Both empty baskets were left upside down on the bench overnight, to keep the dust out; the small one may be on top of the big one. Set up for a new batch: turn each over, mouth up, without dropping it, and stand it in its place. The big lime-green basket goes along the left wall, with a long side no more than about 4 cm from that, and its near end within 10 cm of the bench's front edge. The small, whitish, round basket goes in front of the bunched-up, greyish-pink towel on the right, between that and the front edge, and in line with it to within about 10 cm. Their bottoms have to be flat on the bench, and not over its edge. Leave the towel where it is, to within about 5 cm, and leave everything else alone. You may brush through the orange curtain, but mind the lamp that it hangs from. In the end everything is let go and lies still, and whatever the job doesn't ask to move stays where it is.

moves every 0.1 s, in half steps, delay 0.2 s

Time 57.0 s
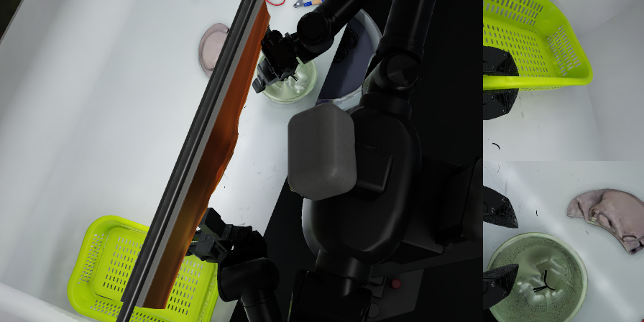C577 R525889398495600508587501550051e597790435 L456888292416554510533535588011e535845207

L499524489488502503490
L498520492492500502490
L496520491493500503490
L497522493493500503490
L499518494
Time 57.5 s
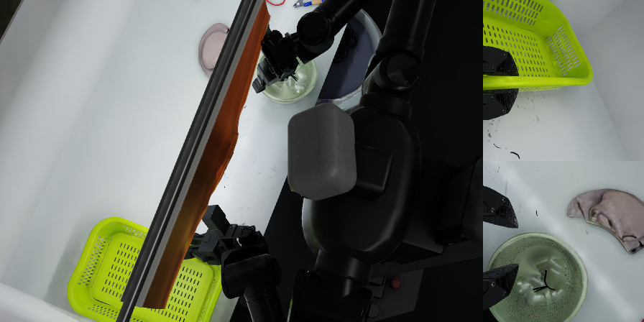C577 R525889398495600508587501550051e597790435 L457896290415552506534547582011e536846209

L497514495496500502490
L497512493
L497512493
L497512493
L497510493
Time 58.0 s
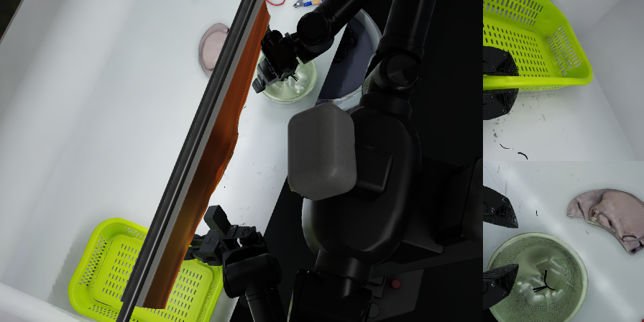C577 R525889398495600508587501550051e597790435 L457900289414551506534549580011e536846209

L497506495
L497502495e509504505
L498500496
L499500494
L499500494
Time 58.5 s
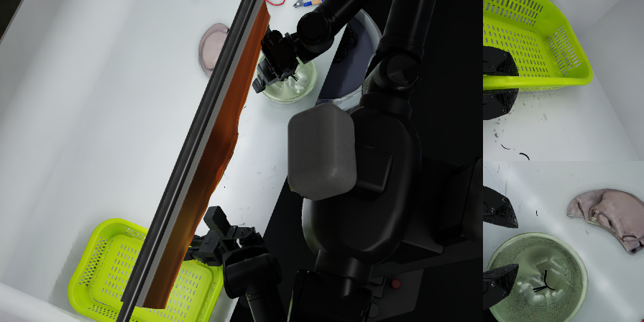C577 R525889398495600508587501550051e597790435 L456902289414551506535550580011e536847209

L499500494
L497500495
L497500495
L497500495
L497500495
L497500495
L500500496
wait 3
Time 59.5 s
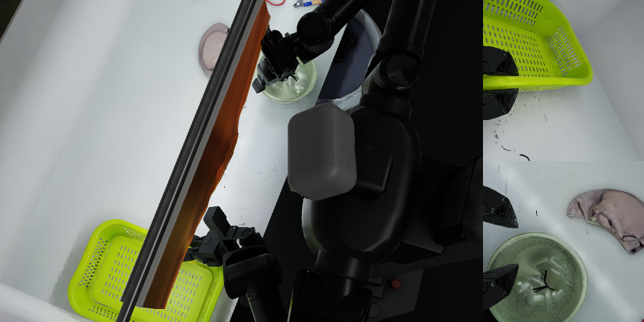C577 R525889398495600508587501550051e597790435 L456902289414551505534550580011e537847209

hold
L499500498498500501514
L499500498498500501508
L500500500500500500505
hold
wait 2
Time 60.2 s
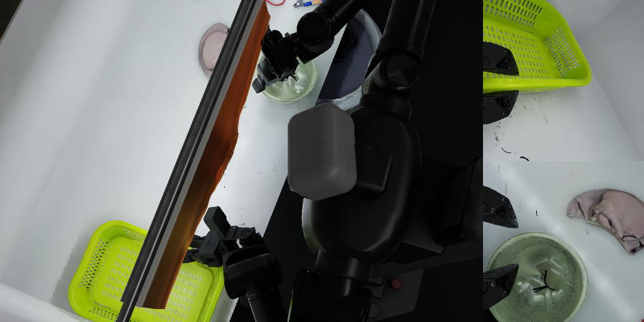C577 R525889398495600508587501550051e597790435 L456901288414550504533551580018e537847209

L502500504499500498517
L503498505499500498517
L508478512500500500523
L515462517502500499515
L520442528503502501513
L523432531501500502507
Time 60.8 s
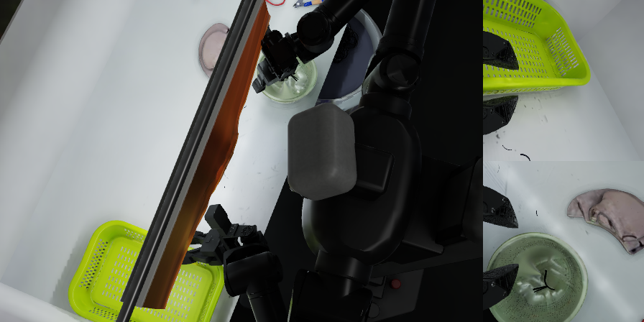C577 R525889398495600508587501550051e597790435 L458899289414551504534551579039e537848211

L529426533503500501506e532530545
L531422534e545534554
L528442522
L520460515
L511482506
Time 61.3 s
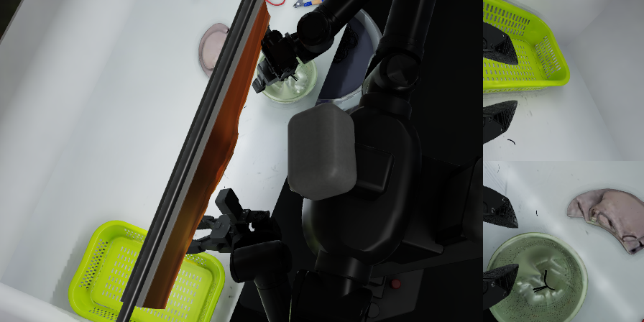C577 R525889398495600508587501550051e597790435 L464882296414550504534551579050e542853219

L503496503e515506513
Le512504508
L504502500
hold
hold
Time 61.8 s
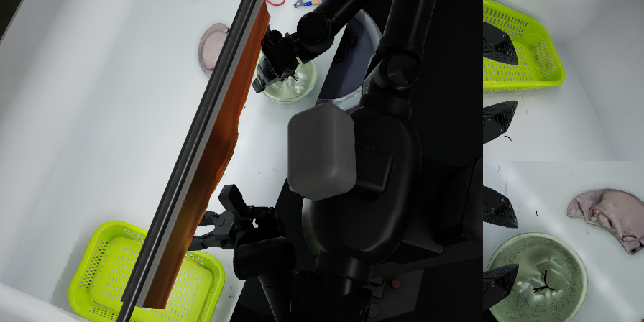C577 R525889398495600508587501550051e597790435 L466878297414550505533550580050e546855223

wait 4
R508498498501500506500
R514498496502500510500
R522502490502500508500
R520502491502500508500
R518502492502500508500
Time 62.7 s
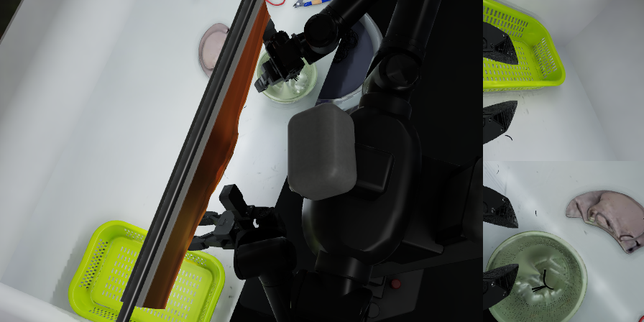C577 R527889398490599510586504550051e602790433 L466878297414550505534550580050e546855223

R515500493
R513500494500500504500
R511500495503500505500
R515502493502500504500
R512502492500500504500
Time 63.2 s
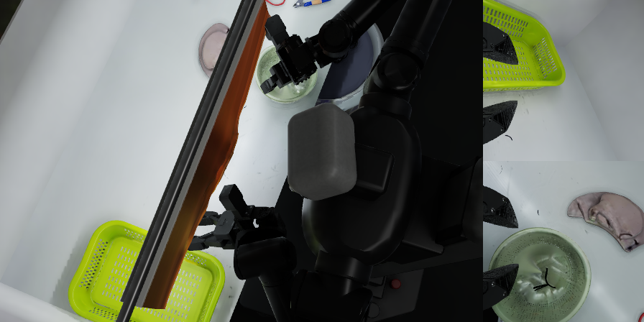C577 R530888398483598512586509550051e609791431 L466878297414550505534550580050e546855223

R511500495
R511500495499500503500
R509500496502500504500
R509502496502500504500
R510502493500498504500
